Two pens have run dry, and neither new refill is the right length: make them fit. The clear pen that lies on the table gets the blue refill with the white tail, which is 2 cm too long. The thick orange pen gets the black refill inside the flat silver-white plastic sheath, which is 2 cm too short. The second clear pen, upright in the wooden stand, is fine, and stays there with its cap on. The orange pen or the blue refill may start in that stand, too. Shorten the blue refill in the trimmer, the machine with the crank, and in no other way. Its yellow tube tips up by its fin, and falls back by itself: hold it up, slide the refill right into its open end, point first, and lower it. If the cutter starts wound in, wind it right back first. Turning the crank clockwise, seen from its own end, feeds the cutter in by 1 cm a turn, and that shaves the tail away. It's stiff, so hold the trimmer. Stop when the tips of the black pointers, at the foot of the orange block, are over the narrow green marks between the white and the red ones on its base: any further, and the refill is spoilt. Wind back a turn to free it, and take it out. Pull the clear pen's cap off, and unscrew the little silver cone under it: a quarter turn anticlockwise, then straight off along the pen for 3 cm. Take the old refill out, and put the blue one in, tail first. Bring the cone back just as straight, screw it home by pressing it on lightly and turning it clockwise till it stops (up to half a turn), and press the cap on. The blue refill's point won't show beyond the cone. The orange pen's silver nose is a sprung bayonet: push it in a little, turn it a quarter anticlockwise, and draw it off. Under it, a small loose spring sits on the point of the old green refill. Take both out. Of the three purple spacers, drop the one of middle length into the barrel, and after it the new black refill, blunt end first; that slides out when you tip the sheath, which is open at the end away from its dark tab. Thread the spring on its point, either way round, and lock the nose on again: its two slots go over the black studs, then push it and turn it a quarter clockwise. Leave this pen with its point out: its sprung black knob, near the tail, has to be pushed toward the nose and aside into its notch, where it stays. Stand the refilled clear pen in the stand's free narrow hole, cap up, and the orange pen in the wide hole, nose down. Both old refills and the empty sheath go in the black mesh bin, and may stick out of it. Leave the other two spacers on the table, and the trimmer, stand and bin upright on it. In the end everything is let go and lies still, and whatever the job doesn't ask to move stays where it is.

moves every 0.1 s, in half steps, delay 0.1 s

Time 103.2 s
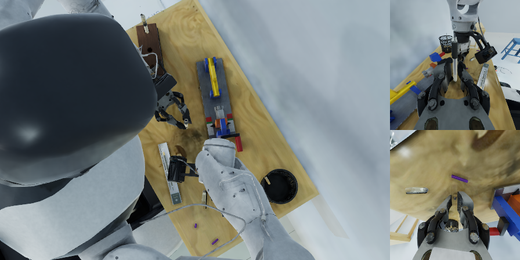C581 R514841275500600500510500600009e540731217 L496812302572500430430500428010e420747380

R500500500500500500495
R500500500500500500495
R500500500500500500495
R500500500500500500495
R499464502500498500504
R497430505500496500500
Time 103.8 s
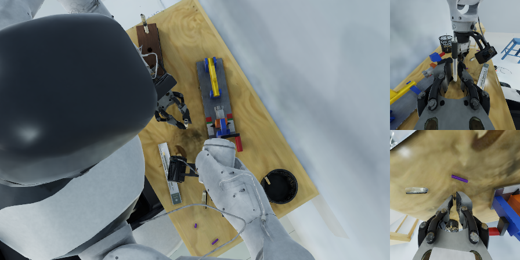C581 R514839275500600499509501600007e541728217 L496812302572500430430500428010e420747380

R487404520502484501500
R481396531502474501500e517420525
R480392537504470500500e515408537
R482392533504468498500
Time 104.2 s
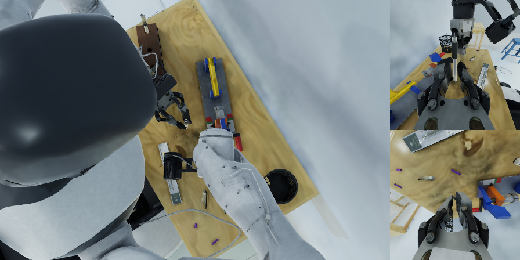C581 R510819280499600500494500600007e543716219 L496812302572500430430500428010e420747380

R476394535501468498500
R473394540503468499500e495412539
R469398549503468499500e488402554
R470404552502466497500
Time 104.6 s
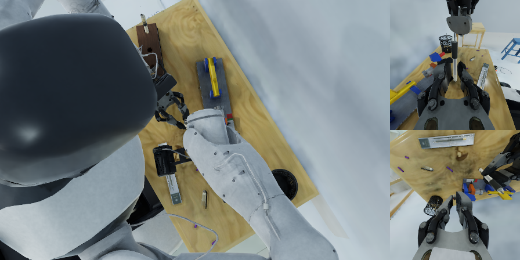C581 R504798287498600500472499596007e542699228 L496812302572500430430500428010e420747380

R458436568502466497500
R453464579502468497500e456434602
R461502558501478498500e462466585
R479528538500488496500
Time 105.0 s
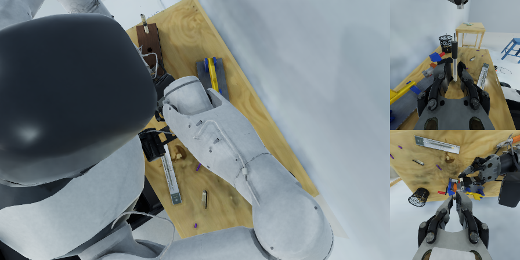C581 R495790301499600502453497588007e537687242 L496812302572500430430500428010e420747380

R490534513
R493526503
R498514499e485482517
R498506499e484476514
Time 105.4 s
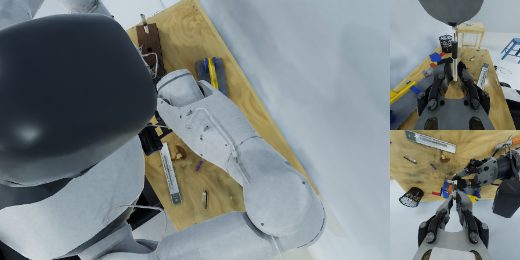C581 R493795303498600502451498587007e534687249 L496812302572500430430500428010e420747380

R506500499
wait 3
R500502500
R500504500
R499506502e482474514
R497508501e473466521
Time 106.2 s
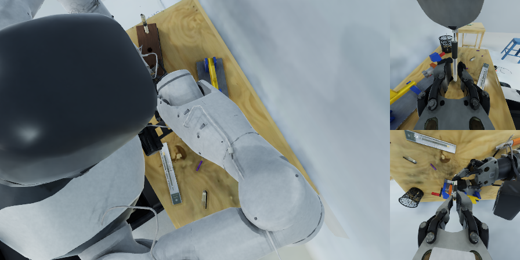C581 R494796303499600502451498587007e532684251 L496812302572500430430500428010e420747380

R502508497
R502510497
R499510497e478476517
R497510498e471470520
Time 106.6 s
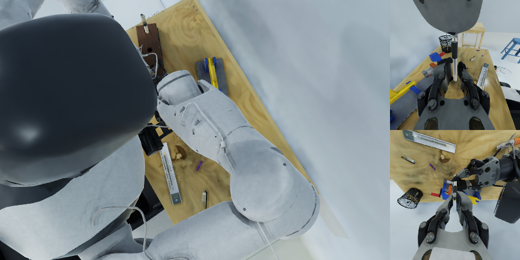C581 R494797303499600502451498587007e529680254 L496812302572501430430500428010e420747380

R499504497
L501496498
L501496498
L501496498
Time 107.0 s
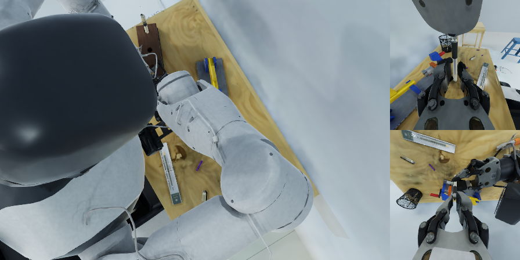C581 R494798303500600502451499587007e526677256 L496813303572501430430500428010e420747380

L501496498
L501496498
L501496498
L501496498
L501496498
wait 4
R499504497
R499506497
R499506497499526502500
R499504497501552503500e490492508
R499504497499558502500e490492508
R498504496497556501500 L501496498
R498504496499558502500 L501496498
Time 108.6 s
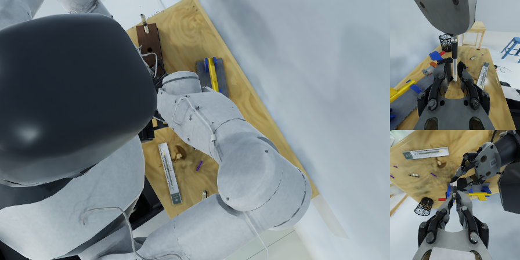C581 R494798303499600502491498600007e525676257 L496813303572501430430500428010e420747380

R498504496499558502500 L501496498
R498502496499558502500 L501496498
R498502496497558501500 L501496498
R498502496499532502500e514516492
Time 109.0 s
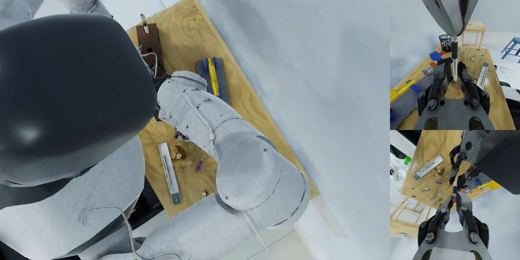C581 R494798303499600502536499593007e525677257 L496813303572501430430500428010e420747380

R498504496499506502500e515516491
R497504498498546503500
R497504498498592503500
R497504498498604503500
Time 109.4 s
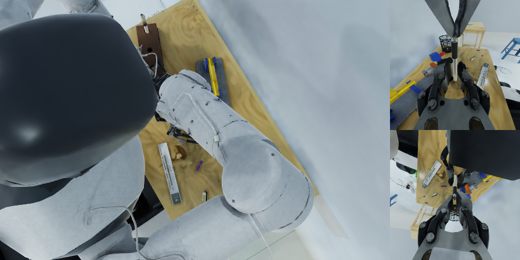C581 R494798303499600502568500573007e528681255 L496812303572501430430500428010e420747380

R497504498498602503500e540554473
R497504498500602504500e546568467
R495504497499606506500
R495504497499604506500
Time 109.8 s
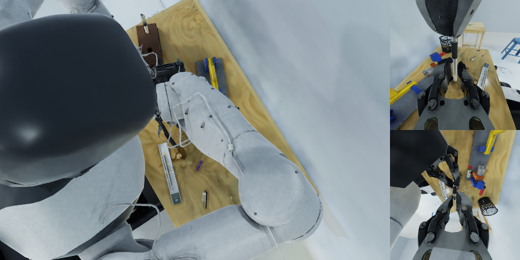C581 R494798303499600502600501503007e534691250 L496812303572500430430500428010e420747380

R494504499500604504500
R496500500501558503500
R494494499501512503500 L498504499
R496494500 L497504501
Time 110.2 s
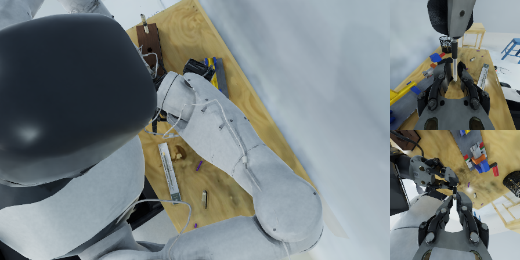C581 R494797303499600503591502459007e539700246 L496811302572500430430500428010e420747380

R496496500 L499506502
L499508502
L498508503
L498510503
L498510503
L500510504
L500510504
L500510504
L500510504
L500510504
L500510504
L498508503
R497500501502500501526 L498508503
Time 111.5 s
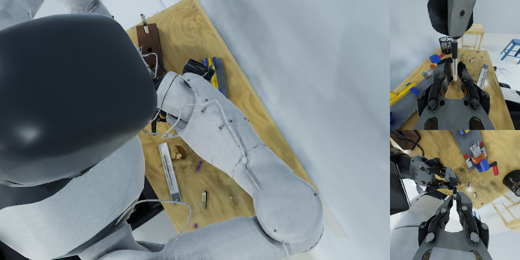C581 R494797303499600503591502458007e539700245 L496811302571499430430500429010e420747380

R499500502502500501526 L498508503
R501500498500500500517 L498508503
L498508503
L498506503
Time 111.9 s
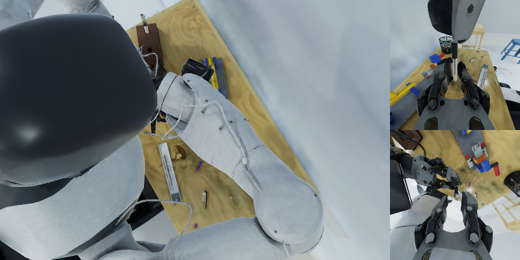C581 R493797303498600504591503459031e539699245 L496811302571499430430500429010e420747380

L498506503
L498506503
R507468500 L498506503
R510436499498498499500 L498506503
R539434491501480498500 L498506503
R565448479504466498500e488402450 L498504503
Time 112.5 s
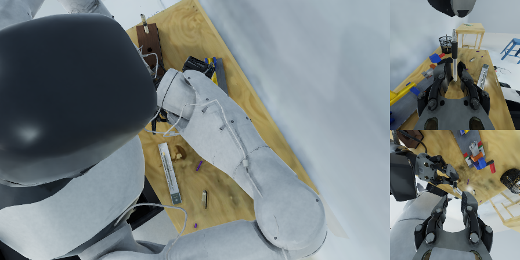C581 R495788302497600503594504466031e539693241 L496812302571500430430500429010e420747380

R562504449501474494500e499448448 L499504502
R540552428501484494500
R512580416498488499500
R503586419497492501500
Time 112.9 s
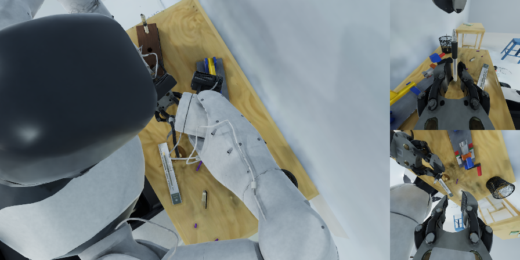C581 R505795290500600505598501481031e540688232 L496812302571500430430500429010e420747380

R499588422496492502500
R499588422497494501500
R500586420497494501500
R497588418497492501500
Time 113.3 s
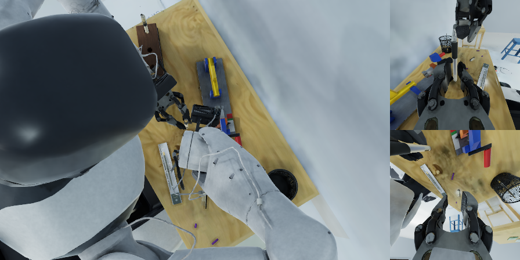C581 R506812275500600505599500487031e542696227 L496812302572500430430500428010e420747380

R499586422497494501500e509556470
R496582422496494502500e508558468
R499570438
R499558448497498501500
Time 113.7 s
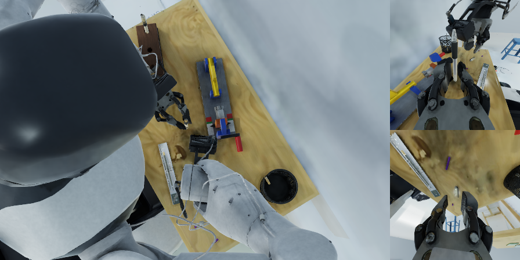C581 R506828261500600504600501492031e544705223 L496812302572500430430500428010e420747380

R502538466
R500524477500498500500
R502512489
R501506494
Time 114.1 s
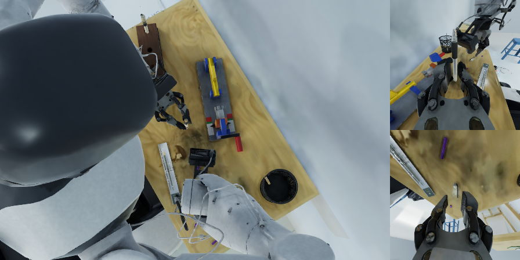C581 R506834256500600504600500493031e544709221 L496812302572500430430500428010e420747380

hold
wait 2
R503524499500504500500
R501546498499510502500
R498540496497508501500
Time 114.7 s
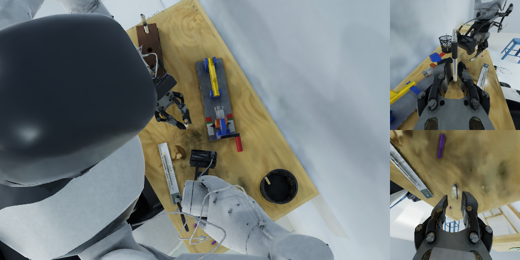C581 R507838256500600504599501490031e544712221 L496812302572500430430500428010e420747380

R497526498
R499512502
hold
hold
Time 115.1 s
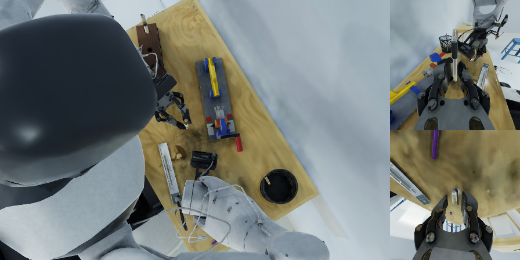C581 R506841256500600504599501489031e544716222 L496812302572500430430500428010e420747380

hold
hold
R500500500500500500469
R500500500500500500469
R500500500500500500482
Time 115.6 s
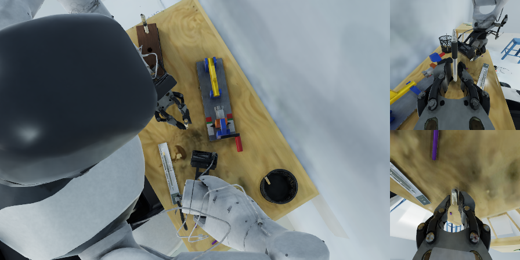C581 R506842256500600504599501489014e544715222 L496812302572500430430500428010e420747380

R500500500500500500487
R500500500500500500487
R500500500500500500487
R501464503504500500490
R501426506507500500490
R505426529529500495490
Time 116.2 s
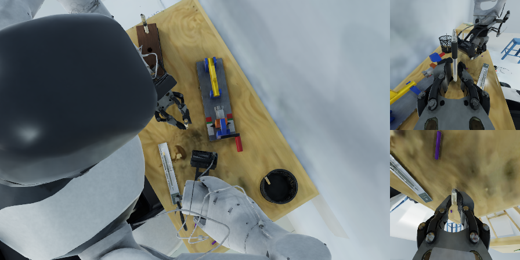C581 R506835257499600506599501489014e544713218 L496812302572500430430500428010e420747380

R508442552550502491490
R503452549554504493490e486504404
R503454549554504493490e481516408
R500454549554506493490
